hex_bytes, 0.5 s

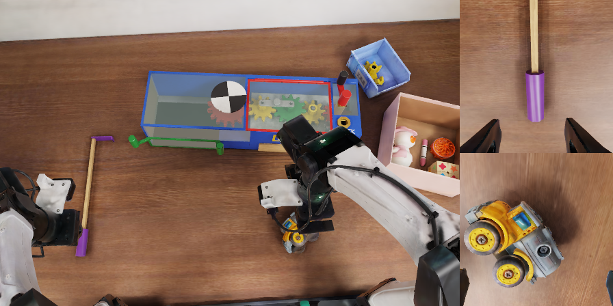R 140 782 190, -5 99 -13, -12 12 99, 99. L -350 796 145, 0 99 10, 100 -1 2, 45. Camera 885, -1 93 37, 100 1 0

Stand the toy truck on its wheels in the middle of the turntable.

83A843802821700C3C000800800800800800800899
